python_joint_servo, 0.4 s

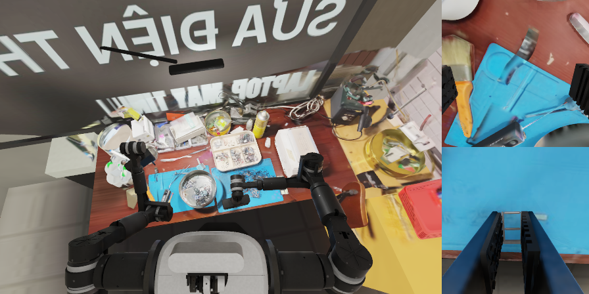R joints -31 86 -4 -96 58 88 81, 280 -98 15, 0 0 -100, 21 -98 0, 13. L joints -114 -104 92 -108 14 131 -38, 485 415 113, 2 -4 -100, 64 -76 4, 80. Camera 72 -38 1249, 43 2 -90, 0 -100 -2
right.servo_j([-0.546, 1.497, -0.062, -1.669, 1.019, 1.529, 1.410])
right.gripper.move(0.013)
left.servo_j([-1.984, -1.813, 1.600, -1.886, 0.236, 2.282, -0.670])
left.gripper.move(0.080)

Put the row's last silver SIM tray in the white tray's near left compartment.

right.servo_j([-0.530, 1.496, -0.051, -1.689, 1.036, 1.547, 1.420])
right.gripper.move(0.008)
left.servo_j([-1.988, -1.809, 1.597, -1.884, 0.233, 2.282, -0.668])
